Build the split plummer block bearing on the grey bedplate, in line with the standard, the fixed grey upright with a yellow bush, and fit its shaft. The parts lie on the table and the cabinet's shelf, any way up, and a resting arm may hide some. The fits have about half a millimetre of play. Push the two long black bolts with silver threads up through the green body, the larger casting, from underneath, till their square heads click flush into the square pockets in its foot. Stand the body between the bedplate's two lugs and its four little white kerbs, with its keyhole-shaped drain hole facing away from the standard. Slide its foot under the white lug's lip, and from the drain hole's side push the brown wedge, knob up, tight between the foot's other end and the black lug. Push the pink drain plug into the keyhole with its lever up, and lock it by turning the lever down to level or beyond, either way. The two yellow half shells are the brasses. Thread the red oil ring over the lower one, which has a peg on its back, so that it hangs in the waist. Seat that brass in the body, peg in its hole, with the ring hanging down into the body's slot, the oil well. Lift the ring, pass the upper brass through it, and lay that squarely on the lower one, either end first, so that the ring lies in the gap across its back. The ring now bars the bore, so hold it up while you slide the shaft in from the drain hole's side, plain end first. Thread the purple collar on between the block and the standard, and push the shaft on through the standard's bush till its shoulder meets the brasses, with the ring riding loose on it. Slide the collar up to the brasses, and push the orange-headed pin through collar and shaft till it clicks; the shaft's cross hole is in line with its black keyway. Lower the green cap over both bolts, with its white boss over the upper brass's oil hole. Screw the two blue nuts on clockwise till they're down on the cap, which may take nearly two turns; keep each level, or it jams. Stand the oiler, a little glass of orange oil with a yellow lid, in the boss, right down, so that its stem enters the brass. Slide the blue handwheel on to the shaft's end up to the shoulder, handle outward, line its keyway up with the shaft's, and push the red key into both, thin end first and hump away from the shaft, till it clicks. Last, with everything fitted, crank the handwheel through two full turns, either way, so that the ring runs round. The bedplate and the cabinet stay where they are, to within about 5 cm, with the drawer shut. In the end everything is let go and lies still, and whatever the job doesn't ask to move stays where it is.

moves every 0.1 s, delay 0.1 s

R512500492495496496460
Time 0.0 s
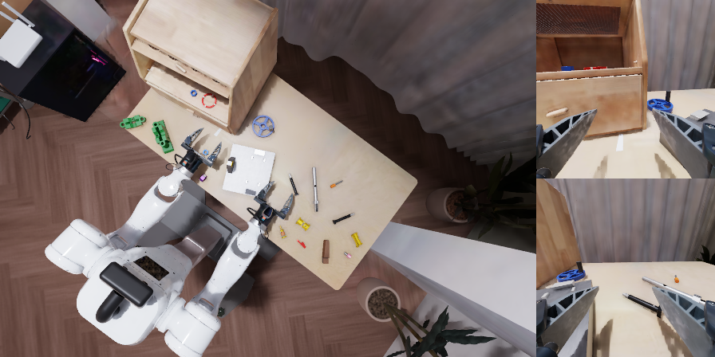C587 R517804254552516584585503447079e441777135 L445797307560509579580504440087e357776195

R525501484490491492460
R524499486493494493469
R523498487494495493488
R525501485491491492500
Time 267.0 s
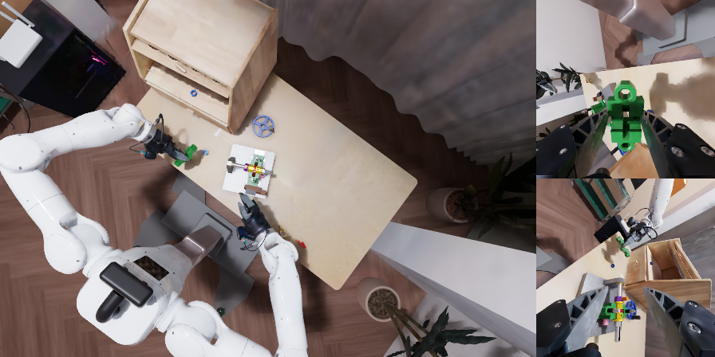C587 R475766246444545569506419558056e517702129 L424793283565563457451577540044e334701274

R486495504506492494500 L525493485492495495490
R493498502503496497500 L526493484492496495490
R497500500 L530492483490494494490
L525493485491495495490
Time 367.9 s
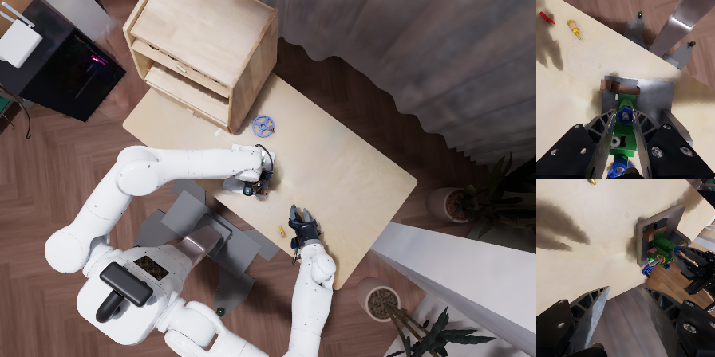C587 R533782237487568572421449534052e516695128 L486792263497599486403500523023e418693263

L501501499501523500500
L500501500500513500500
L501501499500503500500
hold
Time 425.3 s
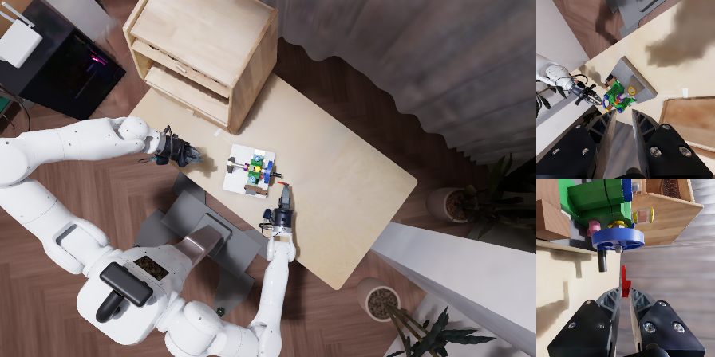C587 R521795260508514599508401514010e496755125 L441770283565574483462551577021e348667267

R499499509505499498490
R497499510505498497490
R497501511505499498490
R498500509504499498490
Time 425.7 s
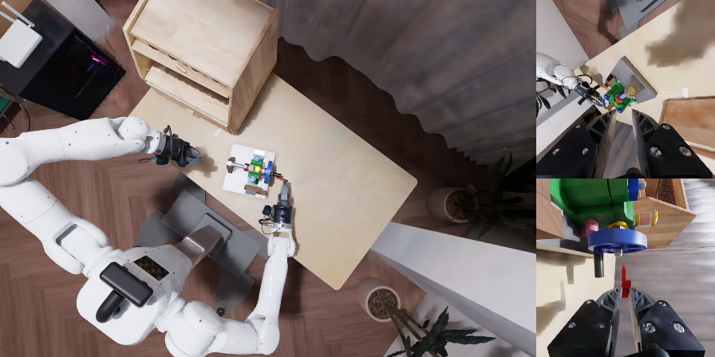C587 R520795263507508599504400507010e494759129 L441770283565574483462551577021e348667267

R497500508504499498490
R498499508504499498490
R498500509504499499490
R499499507503499499490
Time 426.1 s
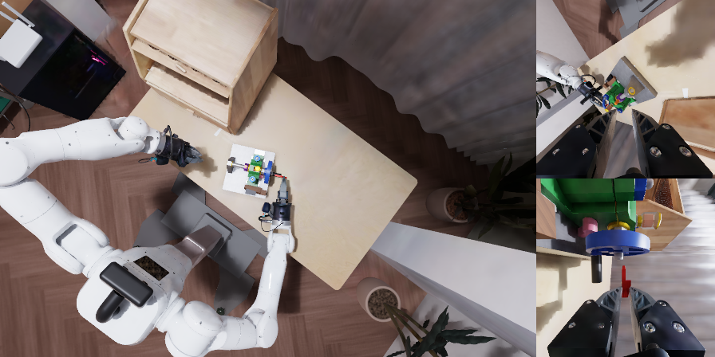C587 R519795266505502600501400502010e493761132 L441770283565574483462551577021e348667267

R499499504
R500498502
R500498501
R499499501
R500499501
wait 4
R497500501
R494500502501501499490
R491500502
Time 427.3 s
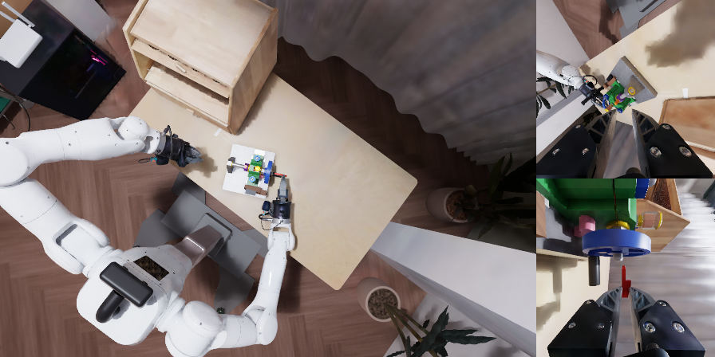C587 R518795267506500600500400500010e493762134 L441770283565574483462551577021e348667267

R490501501
R492500501
R492501501
R492501501
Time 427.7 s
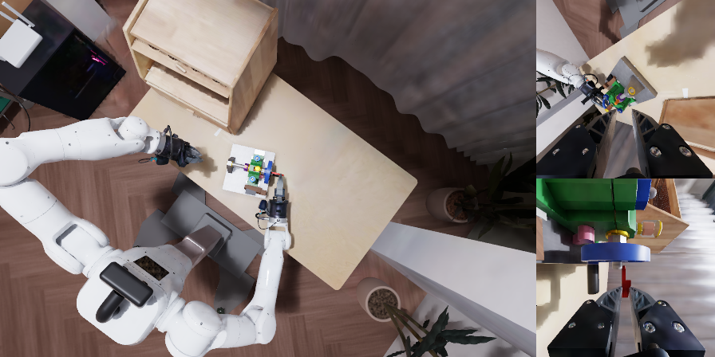C587 R515794268506500600500400500011e492763134 L441770283565574483462551577021e348667267

R493502501
R493502501
R491502501
R489502502
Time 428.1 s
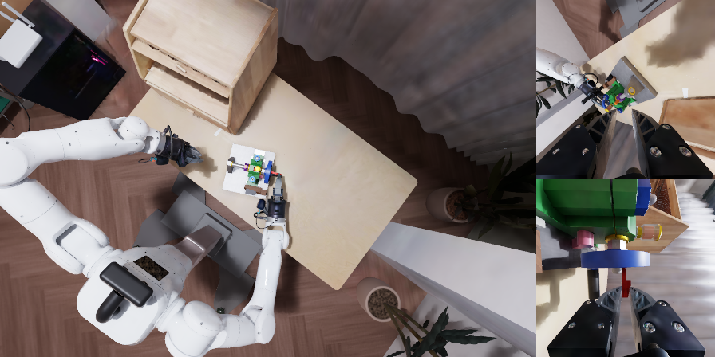C587 R514794268507500600499400500011e491763133 L441770283565574483462551577021e348667267

R486502502
R486502502
R483502503
R481502503499497501490
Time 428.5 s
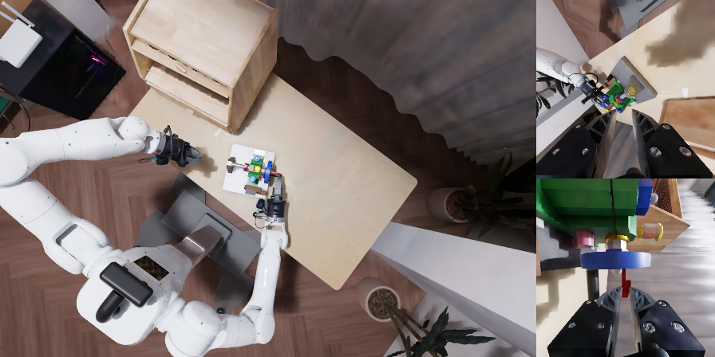C587 R514794268509500600499400500011e491764133 L441770283565574483462551577021e348667267

R479502504499497502490
R478502503500497502490
R479503503500496502490
R480503503500496501490
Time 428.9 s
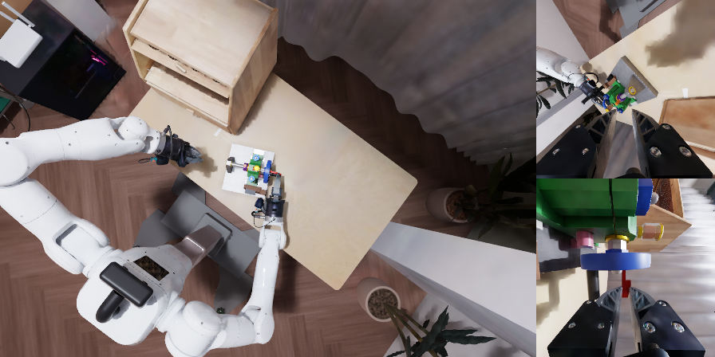C587 R513794269510500600499400501011e490764133 L441770283565574483462551577021e348667267

R481502502500496501490
R481503502500496502490
R481503502500496502490
R481503502500496502490
R481503502500496502490
R481503502500496502490
R482503502500496502490
R482503502500496502490
R482503502500496502490
R482503502500496502490
R482503502500496502490
R485502502500497501490
R488502501500497501490
R491502501
R494502500500498501490
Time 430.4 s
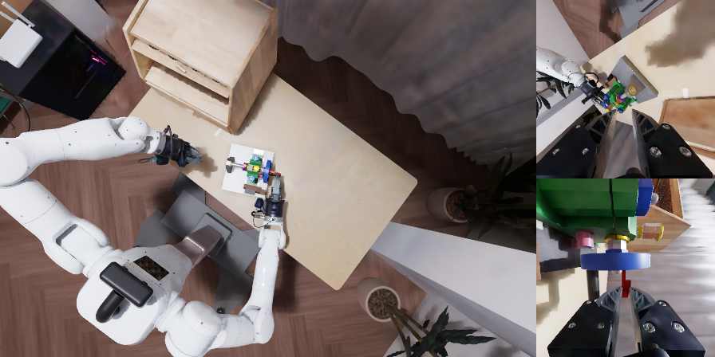C587 R513794269509500600499400500011e490764133 L441770283565574483462551577021e348667267

R495501500
R497501500499500500490
R500501499
R500500499
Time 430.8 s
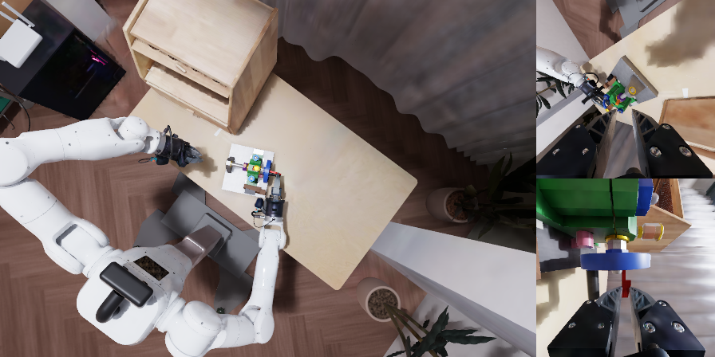C587 R513794269510500600499400501011e490764133 L441770283565574483462551577021e348667267

hold
hold
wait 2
R499501500500496501490
R498502499500493502490
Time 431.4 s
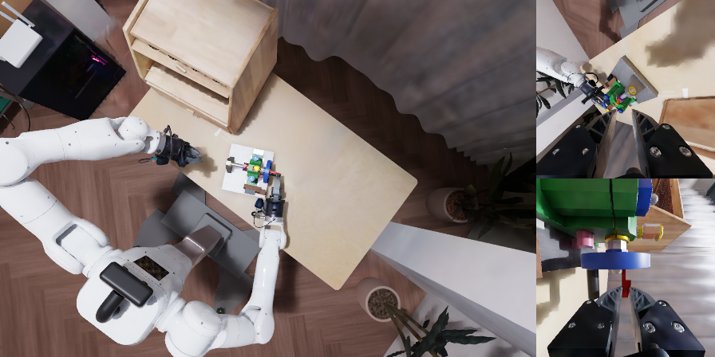C587 R513794269505501600500400501011e491764133 L441770283565574483462551577021e348667267

R495502500499495501490
R495501501
R493500502
R492500502
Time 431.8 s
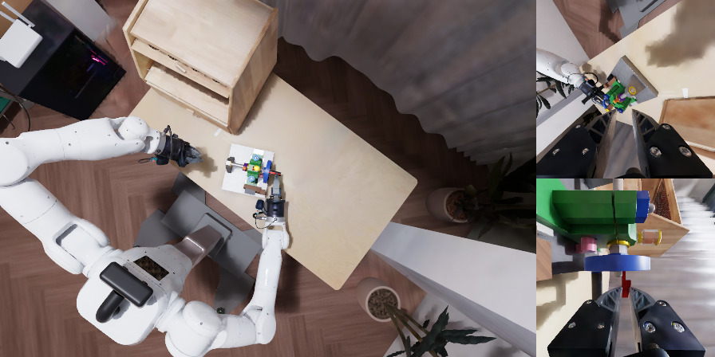C587 R512795269503502600500400502011e492763133 L441770283565574483462551577021e348667267

R493500501
R493500501
R492500502
R492500502
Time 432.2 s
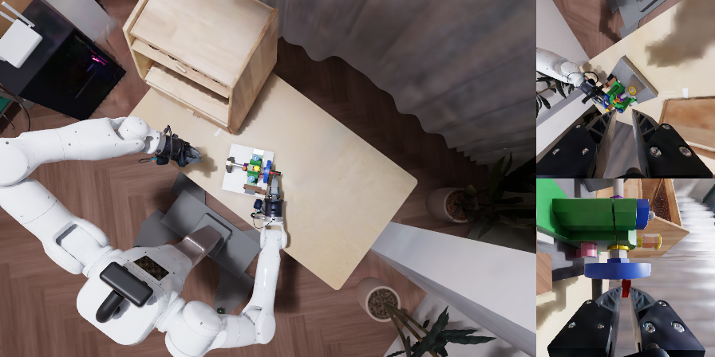C587 R510795269503502600500400502011e491763133 L441770283565574483462551577021e348667267

R492500502
R490500502
R493500501
R497500501
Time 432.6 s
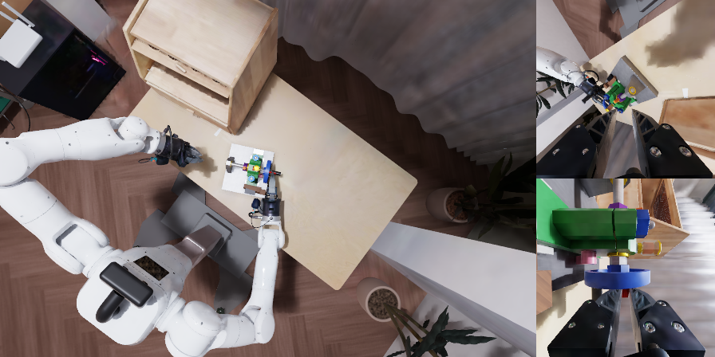C587 R508795269503502600500400502011e491764133 L441770283565574483462551577021e348667267

R497500501
R497500501
R497500501
R497500501
R497500500
R497500500
R497500500
R497500500
R497500500
R497500500
R497500500
R497500500500500501514
R497500500500500501507
hold
R503501500
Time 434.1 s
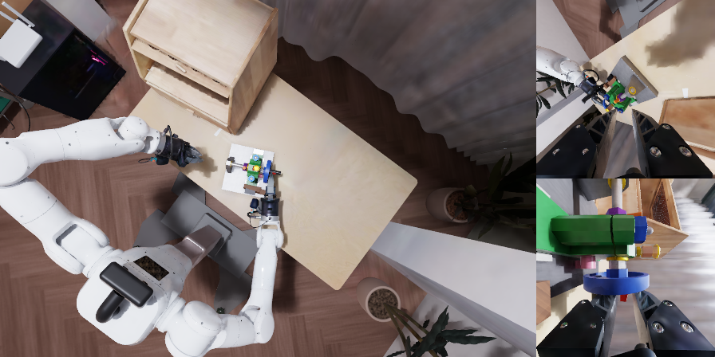C587 R506795270503501600501400501018e490764133 L441770283565574483462551577021e348667267

R503501500
R502500500
R502500500
R502500500
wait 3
R501500488500500499513
R501500476500500499513
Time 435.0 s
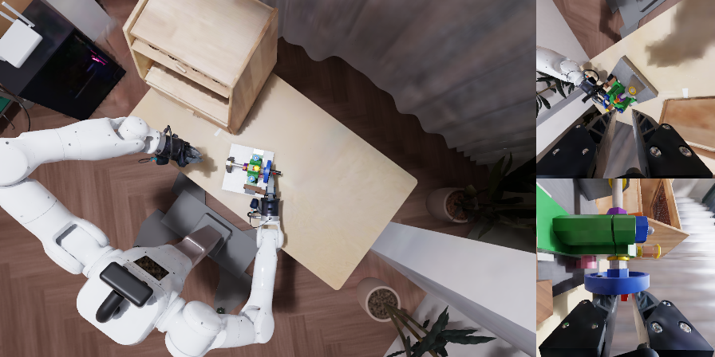C587 R507795267503501600501400501026e491762130 L441770283565574483462551577021e348667267

R501501470500500500507
R499500470
R502502482492496504500
R505504494486493507500
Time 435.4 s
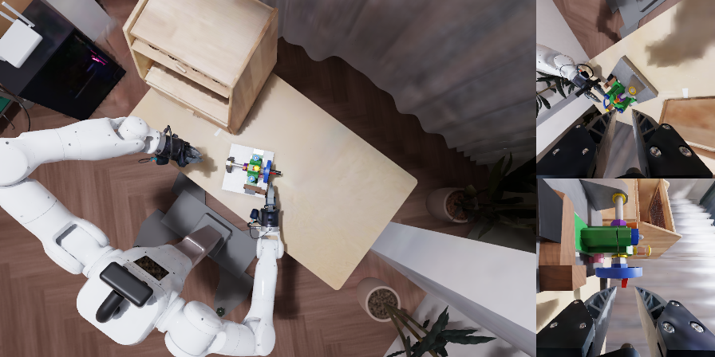C587 R506797258500507600505400507030e493758125 L441770283565574483462551577021e348667267

R508499503486492506500
R507500506486492506500
R508499508486492506500
R508500508486492506500
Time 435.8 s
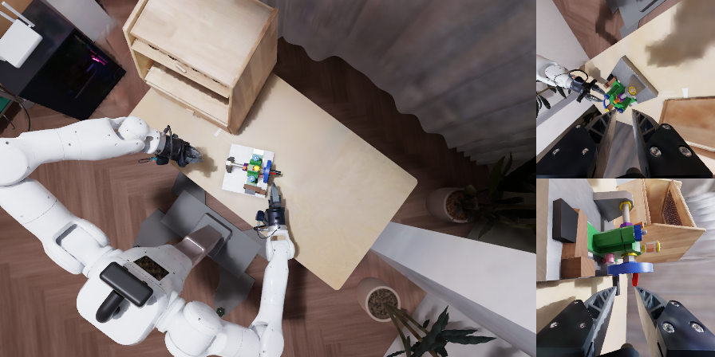C587 R509798260484531594514407533030e500752127 L441770283565574483462551577021e348667267

R510500508486493506500
R509501508485493507500
R509501508486492507500
R509500509486492506500
